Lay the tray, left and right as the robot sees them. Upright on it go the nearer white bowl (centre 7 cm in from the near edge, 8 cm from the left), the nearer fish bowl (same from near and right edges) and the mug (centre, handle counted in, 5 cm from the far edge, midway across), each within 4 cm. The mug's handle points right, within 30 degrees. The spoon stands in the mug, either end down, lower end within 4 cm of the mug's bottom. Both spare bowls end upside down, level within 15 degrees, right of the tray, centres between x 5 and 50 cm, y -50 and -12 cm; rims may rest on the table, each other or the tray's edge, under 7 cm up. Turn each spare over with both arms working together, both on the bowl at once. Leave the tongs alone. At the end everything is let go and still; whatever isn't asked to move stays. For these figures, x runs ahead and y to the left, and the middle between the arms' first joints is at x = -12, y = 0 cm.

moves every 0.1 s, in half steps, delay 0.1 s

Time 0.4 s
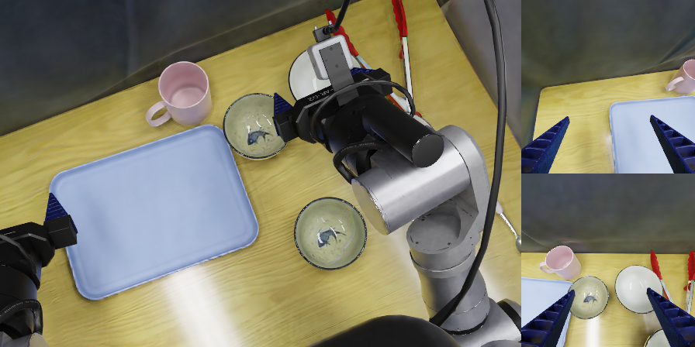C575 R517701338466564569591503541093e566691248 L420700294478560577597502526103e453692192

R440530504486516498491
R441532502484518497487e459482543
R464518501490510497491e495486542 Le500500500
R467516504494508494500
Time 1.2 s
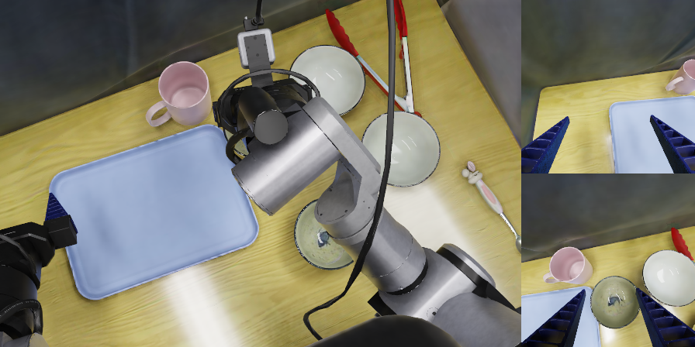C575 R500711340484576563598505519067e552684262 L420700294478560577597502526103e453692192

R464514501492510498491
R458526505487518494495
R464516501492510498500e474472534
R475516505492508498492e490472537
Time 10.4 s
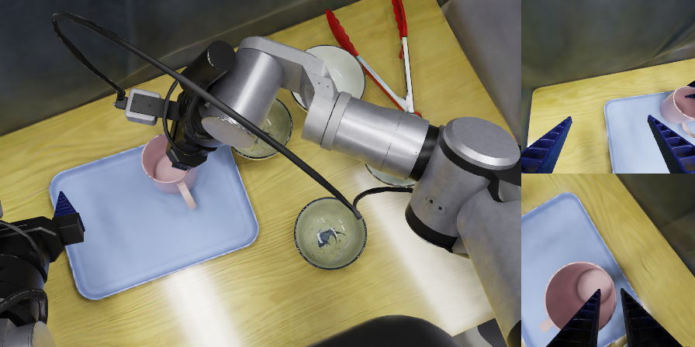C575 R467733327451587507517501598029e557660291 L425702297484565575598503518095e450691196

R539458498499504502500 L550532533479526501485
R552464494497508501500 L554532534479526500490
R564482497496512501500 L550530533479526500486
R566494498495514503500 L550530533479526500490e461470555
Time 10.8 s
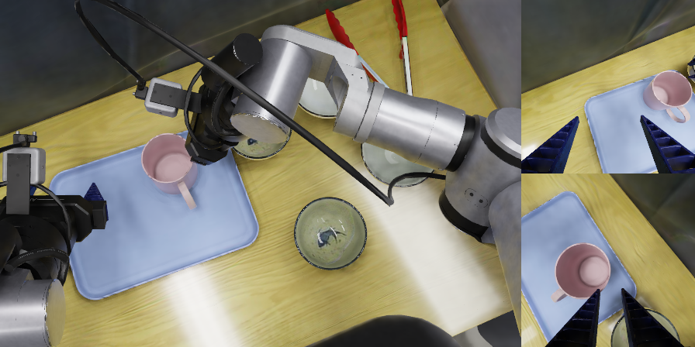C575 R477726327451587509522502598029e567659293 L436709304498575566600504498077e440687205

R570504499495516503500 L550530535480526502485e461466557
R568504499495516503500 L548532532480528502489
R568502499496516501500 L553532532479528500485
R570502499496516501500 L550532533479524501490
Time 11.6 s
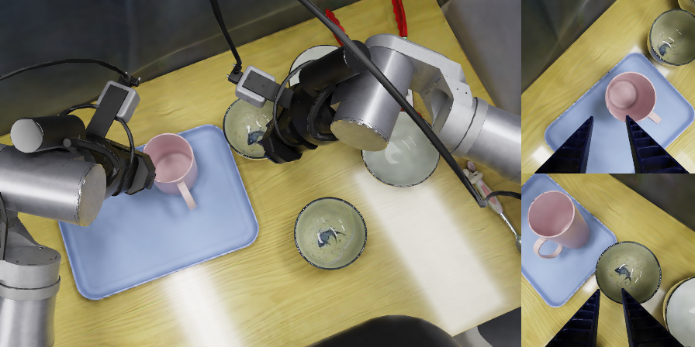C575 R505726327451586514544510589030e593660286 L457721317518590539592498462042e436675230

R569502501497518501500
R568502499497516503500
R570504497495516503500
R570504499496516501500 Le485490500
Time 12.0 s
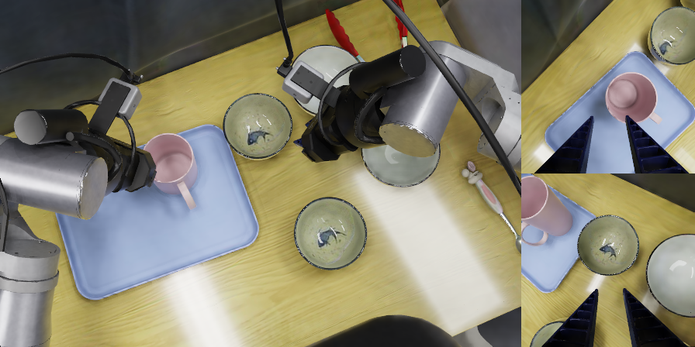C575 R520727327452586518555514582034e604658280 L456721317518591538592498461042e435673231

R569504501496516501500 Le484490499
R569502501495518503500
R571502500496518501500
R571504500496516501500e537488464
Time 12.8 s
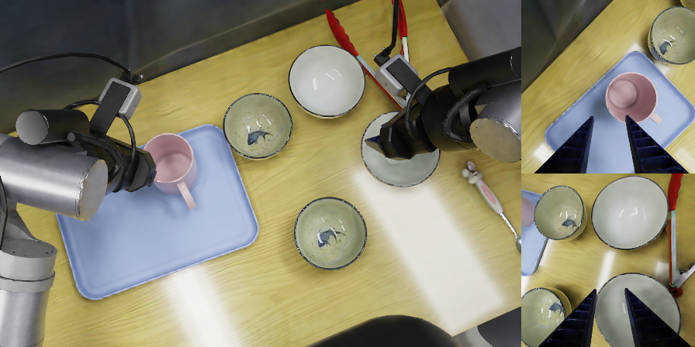C575 R548728328455586523573521565038e621651267 L456721317518591538592498461042e434672231

R573502501496518501500
R571502500496516501500 Le488492498
R544504501496510499500 Le488492498
R537502502498508499500
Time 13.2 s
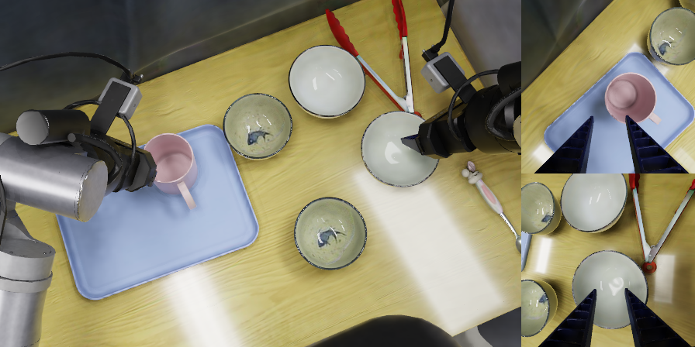C575 R562729328457587525580523555038e626646262 L457721317518591538592498461042e433671231

R540500500497510501500
R546504500498510499500e511498480
R527502500498506499500e505504485
R521502500497506501500
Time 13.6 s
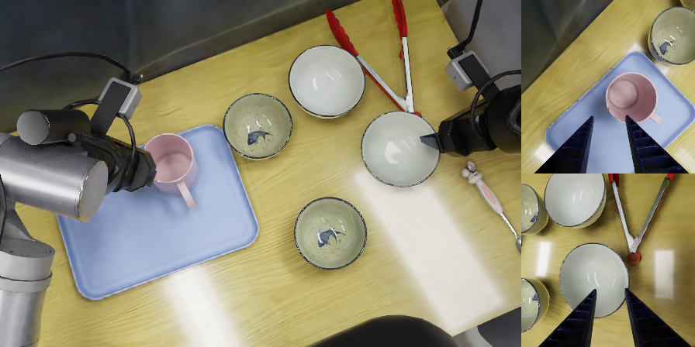C575 R569729328459587526583524550038e628644259 L456721317518591538592498461042e432671231

R521500500499506502500
R523502499
R519500500498504499500
R516498503
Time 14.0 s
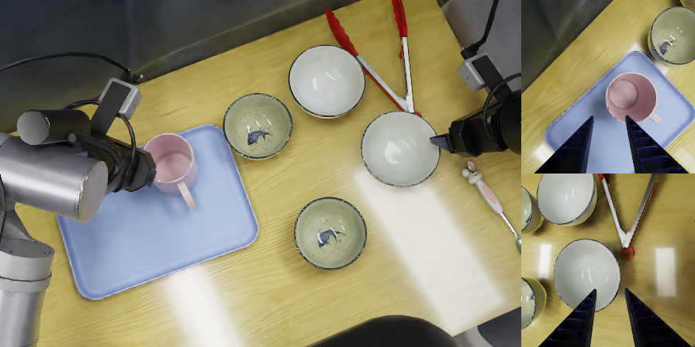C575 R573730328459587527585526547038e629644257 L456721317518591538592498461042e432671231

R512500502500504500500
R513502500
R513500498
R513500500500502500500
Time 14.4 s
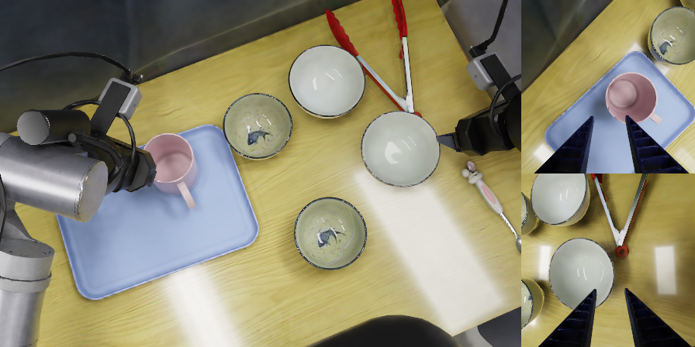C575 R575730328459587527586526545038e629644257 L456721317518591538592498461042e432671231

R508500501 Le492494499
Le492494499
hold
hold
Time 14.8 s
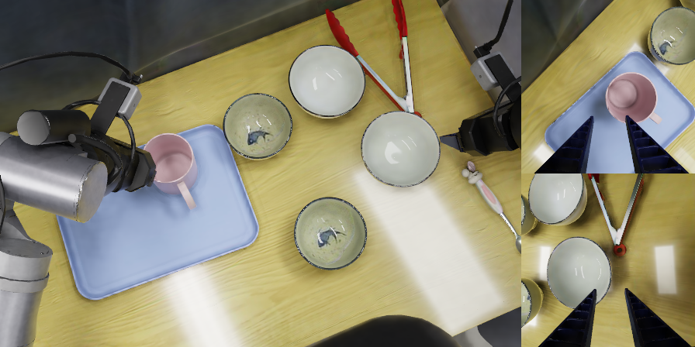C575 R576730328459587527586526544038e629644256 L456721317518591538592498461042e431670231

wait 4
L502516507
L504530514
L507542517
L507542519
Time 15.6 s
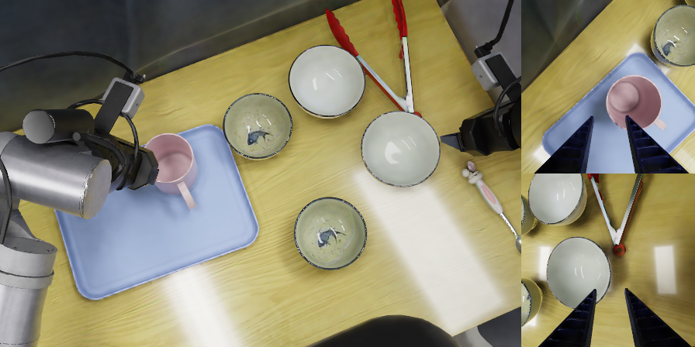C575 R577730328460587527586526544038e629643256 L457725319518591538592498461042e432671232

L503526509
L502522507
L505524512
L506526508
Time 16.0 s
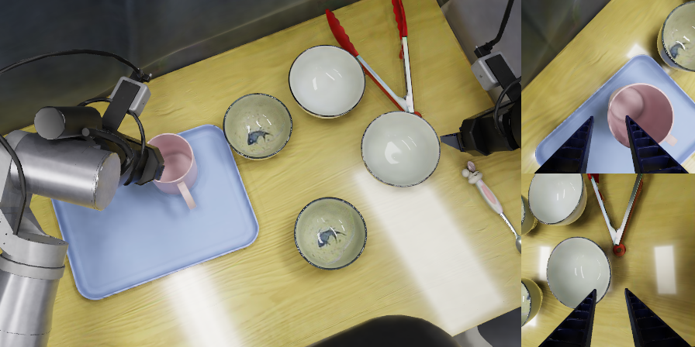C575 R577730328460587527586526544038e629643256 L458731321518591538592498461042e435671233

L502518507
L499508502500500500460
L500502500502502501460
L500500500502502501473
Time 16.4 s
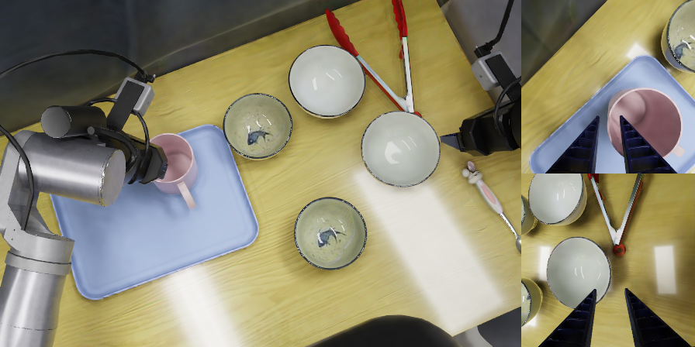C575 R577730328460587527586526544038e629643256 L458734323518591538592498461018e436671234

L500502500500500500492
hold
hold
hold
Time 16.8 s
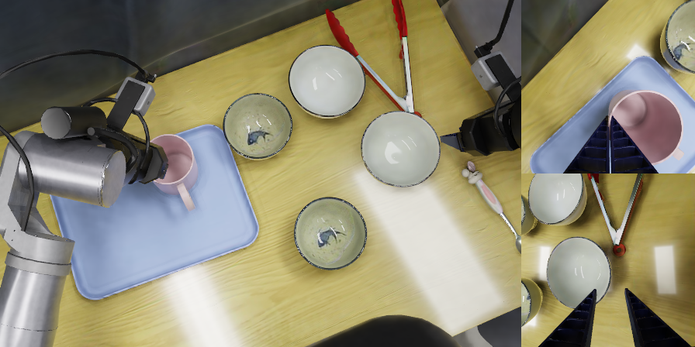C575 R577730328460587527586526544038e629643256 L459734323518590539592498461004e436671234

L498486499
L498470499
L501472503
L504484506
L502496501
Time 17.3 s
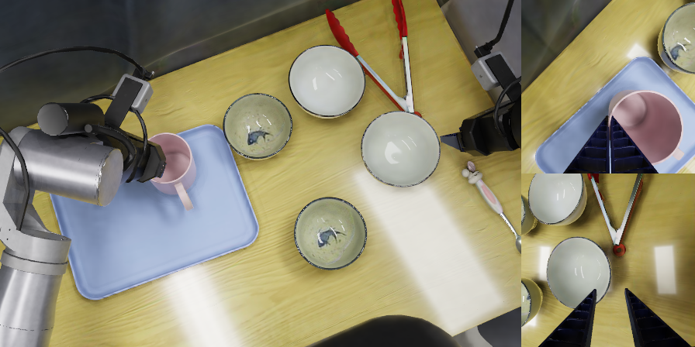C575 R577730328460587527586526544038e629643256 L458731322518591538592499461004e436671234

L501496503
L501496503
L502496501
L501496503
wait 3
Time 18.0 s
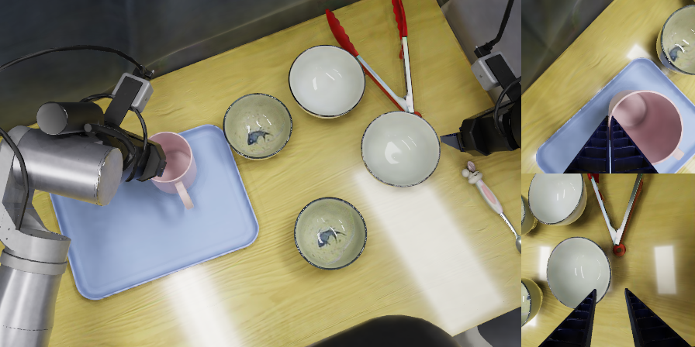C575 R577730328460587527586526544038e629643256 L458730323518591539592499461004e435671234

hold
L489500494500488500497
L478500489500476500497
L472500483499470502497
L470498482500466500497
L472498483500464500497
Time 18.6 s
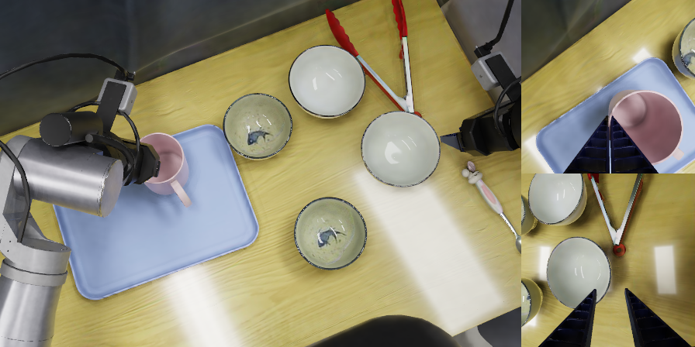C575 R577730328460587527586526544038e629643256 L454730320510591541598498479004e435673231

L473500481500464500497
L478498483500466500497
L480498483500466500497
L484498484500464500497
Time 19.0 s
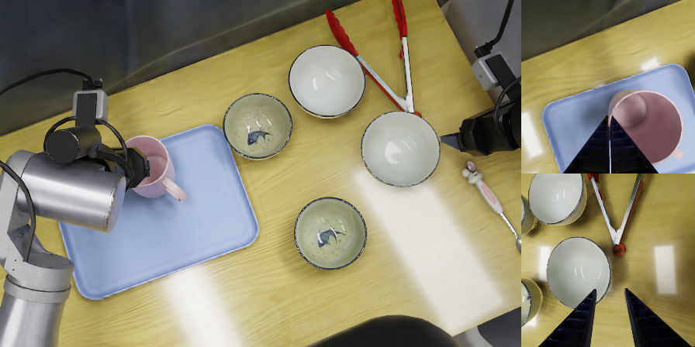C575 R577730328460587527586526544038e629643256 L448730317498591542600499507004e436676228

L485498482500464500497
L488498484502466501497
L490498484500464500497e501502498
L495500484500464500497e499498502
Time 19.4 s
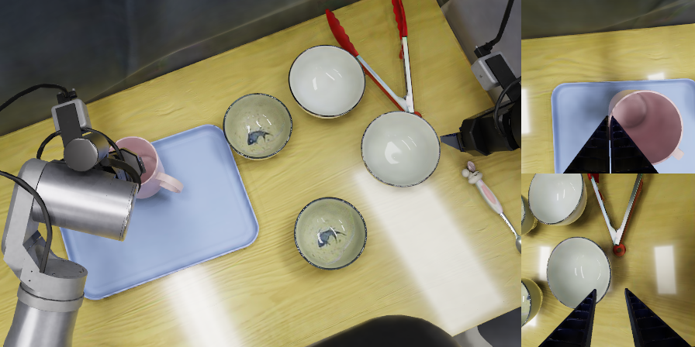C575 R577730328460587527586526544038e629643256 L444729313487591540594498534004e438678227

L492498487501466503497
L496500486500466500497
L500500487500466500497
L500502487500466500497
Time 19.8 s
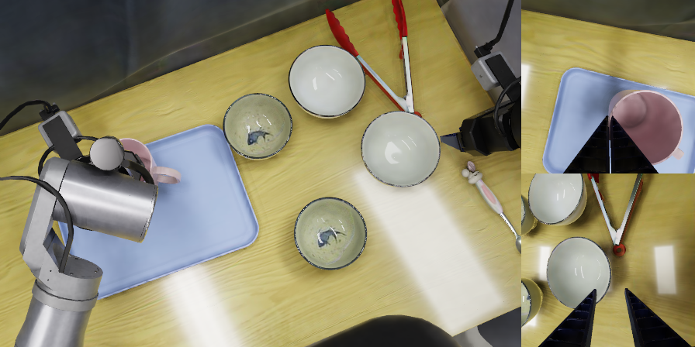C575 R577730328460587527586526544038e629643256 L443729310476591535581499559004e440678228

L502502488500466500497e503492516
L504502489500464500497e502486520
L503502490499466502497
L506508496499478502497
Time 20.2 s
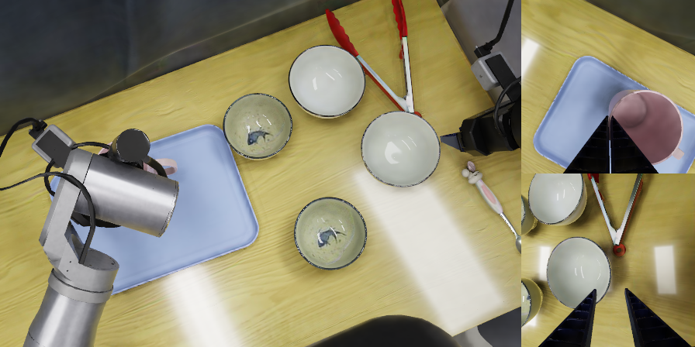C575 R577730328460587527586526544038e629643256 L443730308468591527562498578004e442677230

L503512497499488502497
L501512498500492500497e487488508
L503512499500494500497e480484510
L496508499499494504497
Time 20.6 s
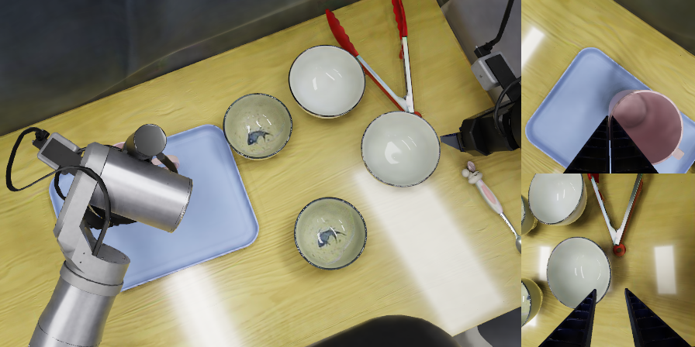C575 R577730328460587527586526544038e629643256 L444732307466591524554498584004e444676232

L503508499500494500497
L502504501
Le492494504
Le492494504
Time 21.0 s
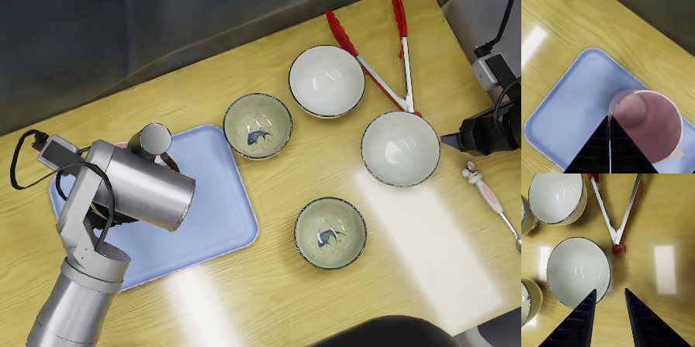C575 R577730328460587527586526544038e629643256 L444733307465591523551498586004e443675233

hold
hold
hold
hold
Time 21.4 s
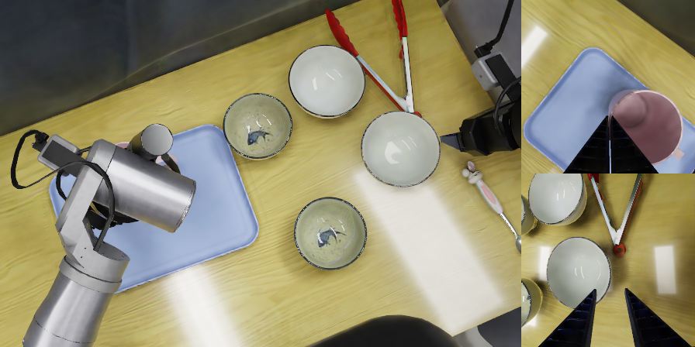C575 R577730328460587527586526544038e629643256 L444733307465591523551498586004e442675233

hold
L501502498497500501527
L501500498499500502527
L500500500500500500519
hold
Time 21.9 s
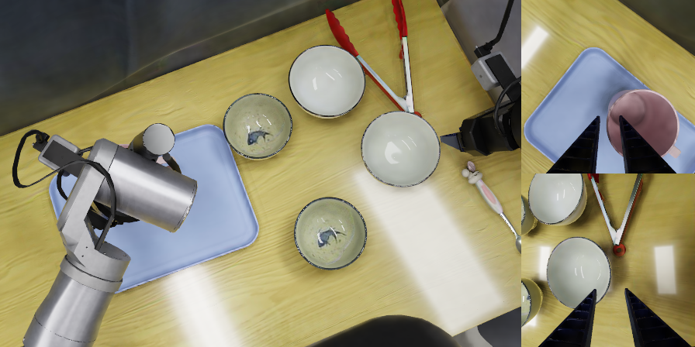C575 R577730328460587527586526544038e629643256 L444733307464591523551499586028e442675234

hold
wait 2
L508480494
L516462490
L537456491503510497500
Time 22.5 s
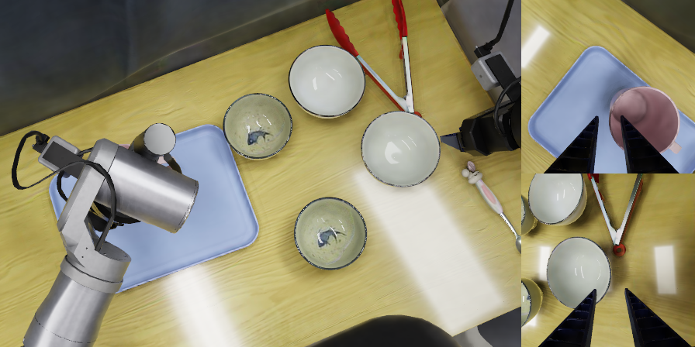C575 R577730328460587527586526544038e629643256 L445731305464591521550500586030e442675234

L550460487502516494500e480488502
L561482482502524494500e475490498
L563494487504530495500
L569506482502532492500
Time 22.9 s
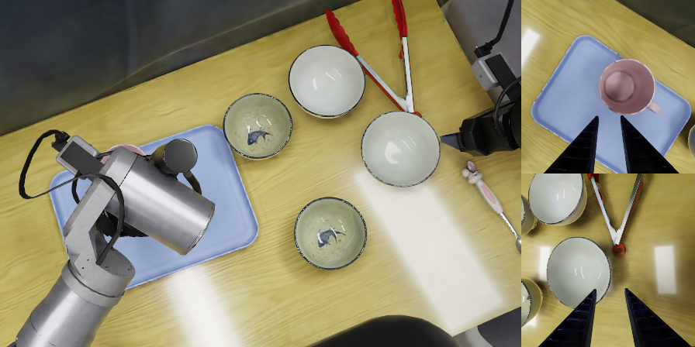C575 R577730328460587527586526544038e629643256 L455725303471592527561496579030e439673233

L567508482502532492500
L567508482501532492505e484492499
L569508482501532492505e480486504
L563504487504532495500
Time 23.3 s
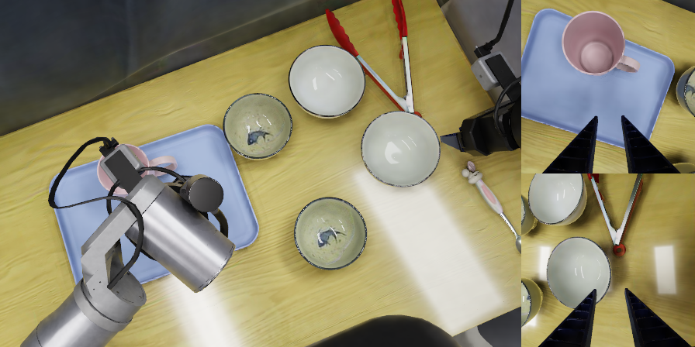C575 R577730328460587527586526544038e629643256 L469727299484593533578491563033e437674231

L569504482502532494500
L567506480501530492500
L571508481501530492500e494494504
L569508480501530492500e495490509
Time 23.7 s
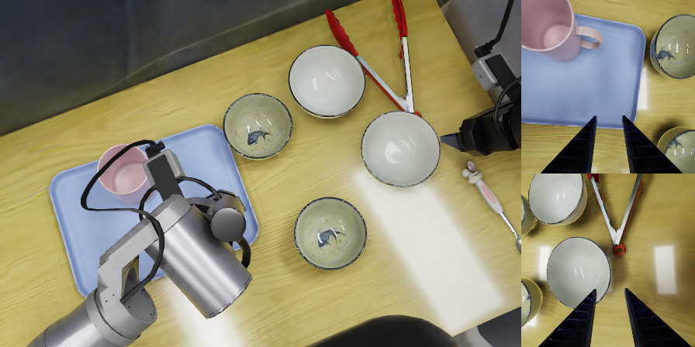C575 R577730328460587527586526544038e629643256 L484728295497593536589486543034e437674231

L564504485502532492500
L564506483502532492505
L567506482502530492505
L542504486501518496500
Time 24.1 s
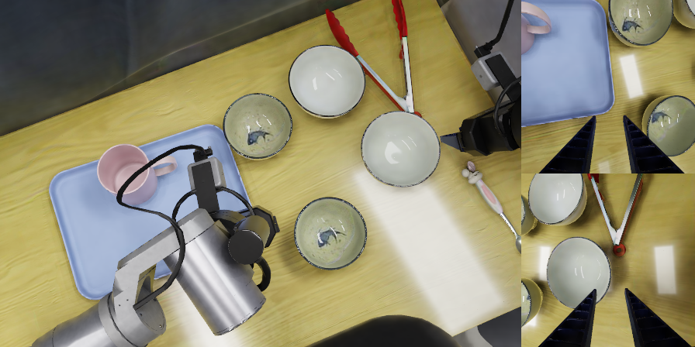C575 R577730328460587527586526544038e629643256 L497729292510592537596481522037e437673232

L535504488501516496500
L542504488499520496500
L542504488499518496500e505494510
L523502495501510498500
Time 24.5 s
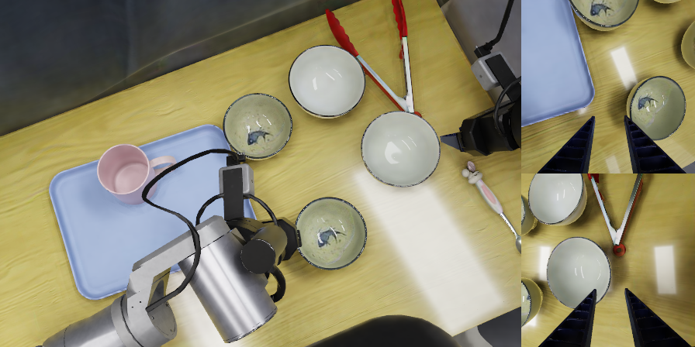C575 R577730328460587527586526544038e629643256 L506730289518592535597477508039e439674232

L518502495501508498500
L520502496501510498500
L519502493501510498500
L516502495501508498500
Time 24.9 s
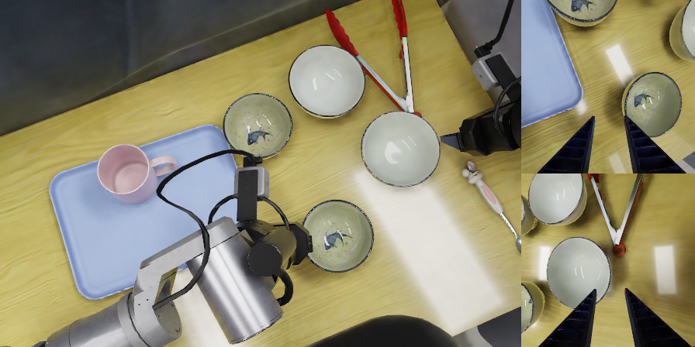C575 R577730328460587527586526544038e629643256 L510731288522591534597476501039e439673234

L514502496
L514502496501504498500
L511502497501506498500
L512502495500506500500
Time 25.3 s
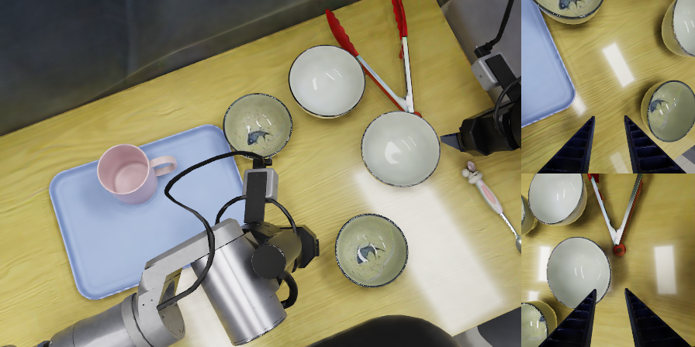C575 R577730328460587527586526544038e629643256 L513731287525591534597475497039e440674234

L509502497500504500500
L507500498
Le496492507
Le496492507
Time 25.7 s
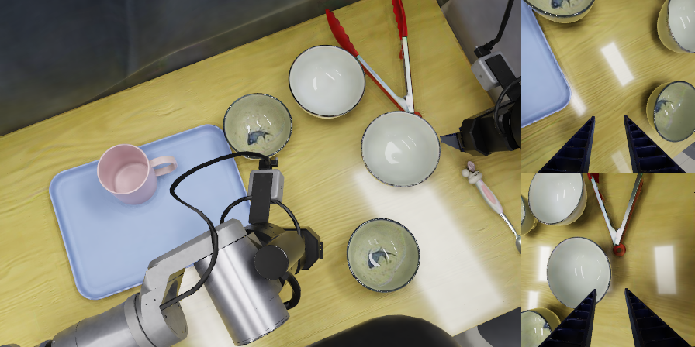C575 R577730328460587527586526544038e629643256 L514731287526591533596474495039e440673234

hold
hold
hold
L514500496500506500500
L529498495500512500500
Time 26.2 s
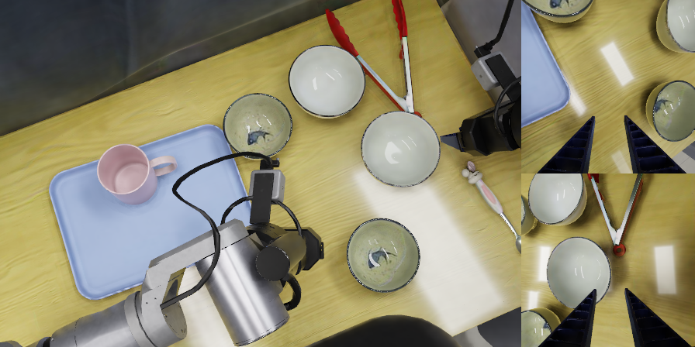C575 R577730328460587527586526544038e629643256 L515731287526591533597474494039e440673235

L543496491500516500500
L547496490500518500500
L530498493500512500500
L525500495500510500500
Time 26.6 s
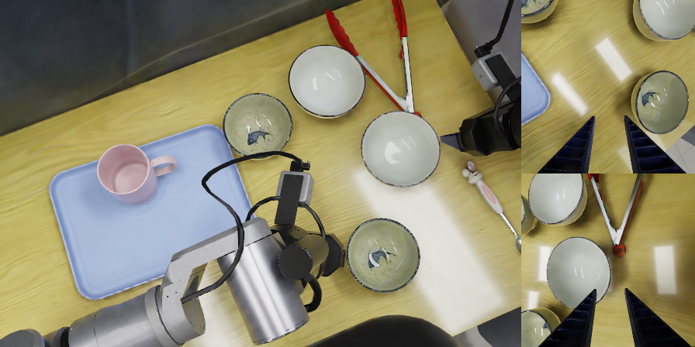C575 R577730328460587527586526544038e629643256 L523731285530591530595474484039e445672238

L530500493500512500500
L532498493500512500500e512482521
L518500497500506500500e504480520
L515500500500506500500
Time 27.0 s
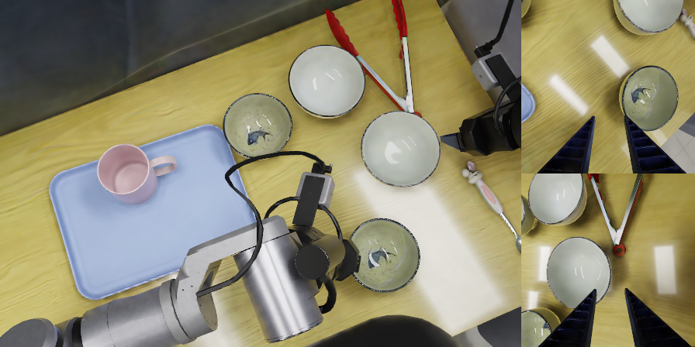C575 R577730328460587527586526544038e629643256 L528730284532591527594474477039e447670240

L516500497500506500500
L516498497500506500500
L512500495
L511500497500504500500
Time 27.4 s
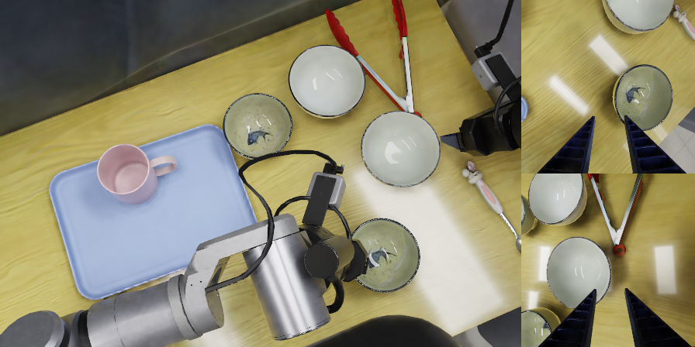C575 R577730328460587527586526544038e629643256 L531730283533591526593474473039e449669242

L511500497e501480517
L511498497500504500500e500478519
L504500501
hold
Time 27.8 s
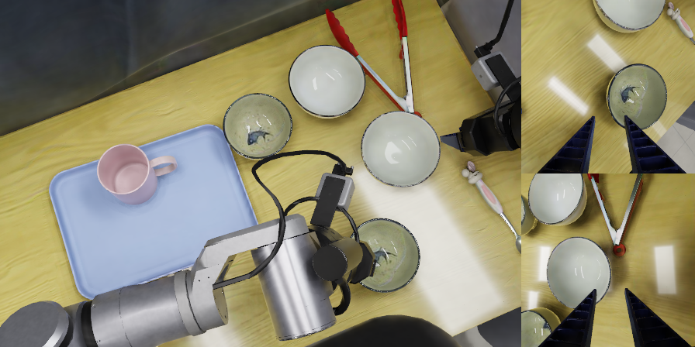C575 R577730328460587527586526544038e629644256 L533730283534591525592474471039e449667245

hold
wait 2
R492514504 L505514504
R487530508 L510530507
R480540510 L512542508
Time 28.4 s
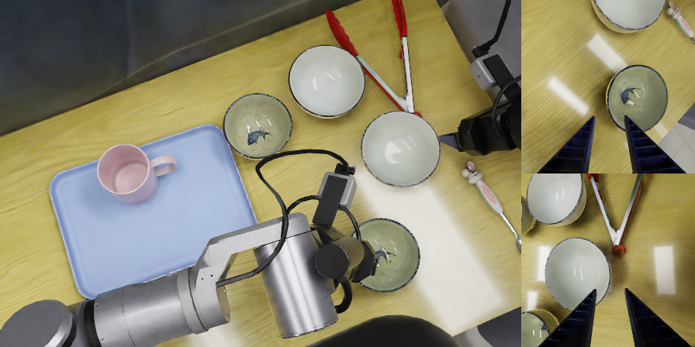C575 R576732329460587527586526544038e629645257 L534732283534591525592474470039e450667245

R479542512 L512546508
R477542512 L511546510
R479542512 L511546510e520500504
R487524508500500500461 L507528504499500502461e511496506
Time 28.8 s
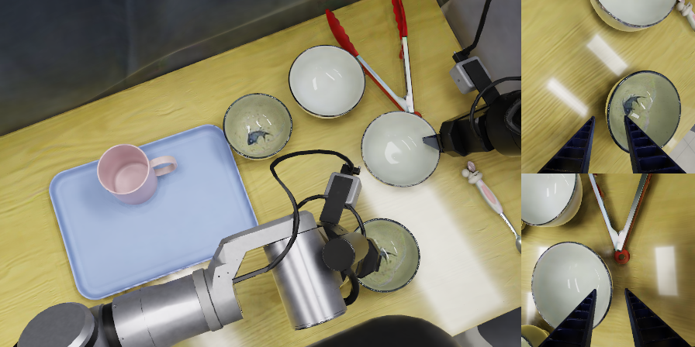C575 R572740331460587527586526544038e625652259 L537741285534591525592474470039e454669244

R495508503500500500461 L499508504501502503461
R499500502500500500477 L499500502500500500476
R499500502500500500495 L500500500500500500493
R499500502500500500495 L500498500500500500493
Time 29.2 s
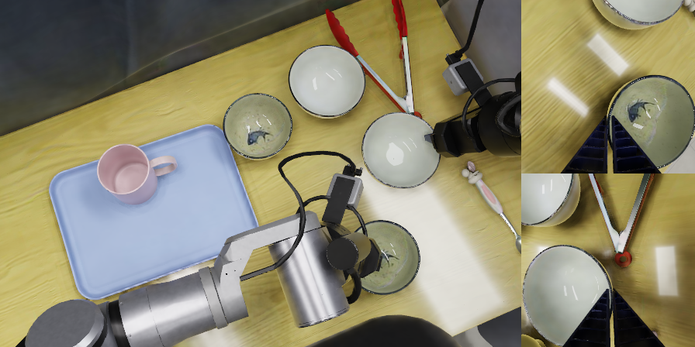C575 R571742331460587527586526544006e623654260 L538743286533591525592474470007e456668245

R497498501500500500495 L499498502500500500493
R496486499 L497482497
R495474496 L492464493
R496460494 L492450491
R495454490 L490444491
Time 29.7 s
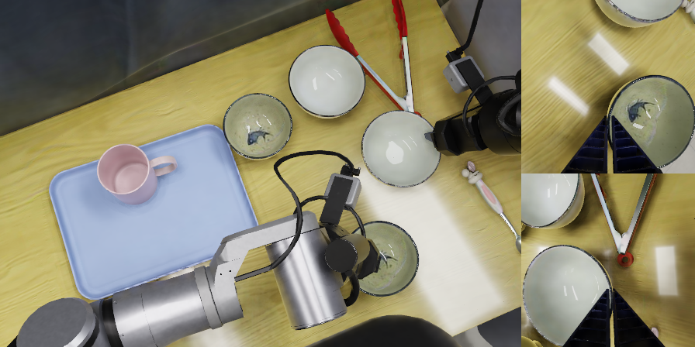C575 R570739331460588527586526544006e624652260 L536739285533591525592475470007e454667245

R496464492 L496464494
R497478495 L502488501
R497486495 Le494484511
R499488497e502502494 Le494482513
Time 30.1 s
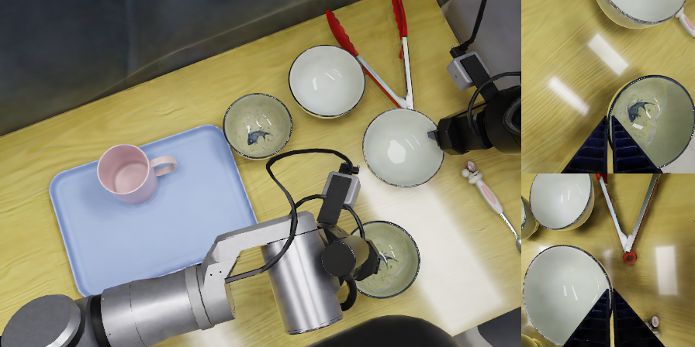C575 R570733329460588527586526544006e627648259 L536733284534591525592474470007e451665246

R499488497e502502494 L497500503
R497488497 L498500499
R499488497
R500492500
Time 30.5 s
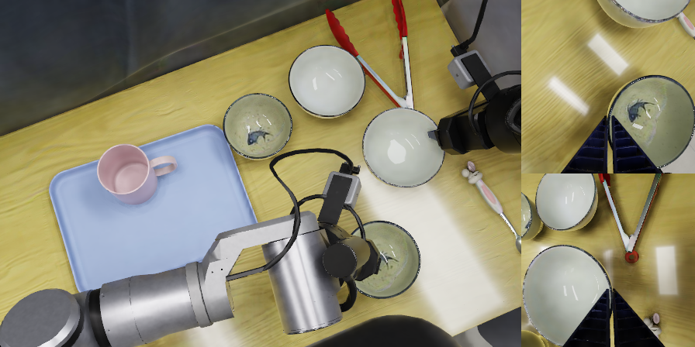C575 R569731329460588527586526544006e627647259 L535733284533591525592475470007e451664247

hold
hold
hold
hold
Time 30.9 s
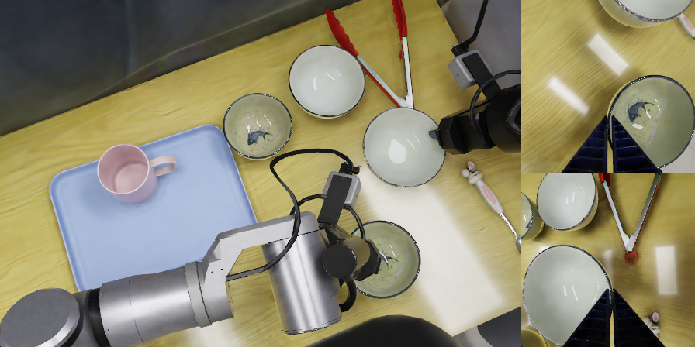C575 R569730329460588527586526544006e627647259 L535733284533591525592474470007e450663247

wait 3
L480500504500496500493
L459500510500494500493
L441500513500492500493
L439500512501490498493
L437502513501490498493
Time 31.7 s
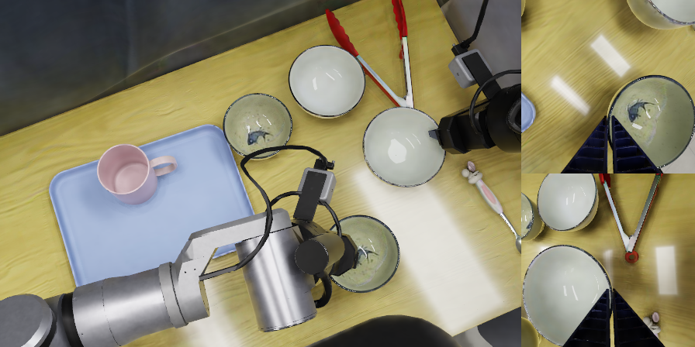C575 R569730329460588527586526544006e627647259 L526733286532591527593475474007e444662246

L437500513500490500493
L435500513500490500493
L436500511498492499493
L433500512498490499493
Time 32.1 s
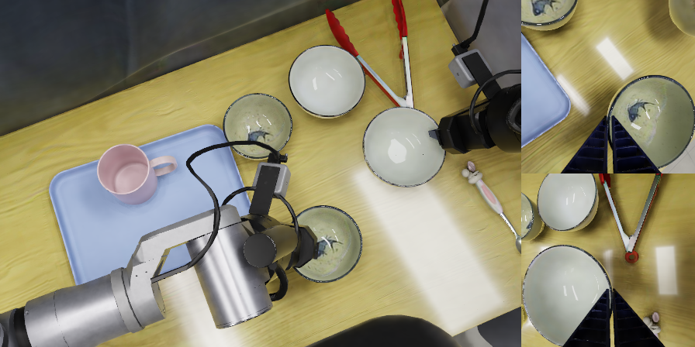C575 R569730329460588527586526544006e627647259 L512733289530591529595475481007e433661241

L436498515501490498493
L437500513501490498493
L435502513500490500493e466502468
L433502512500490500493e468502469
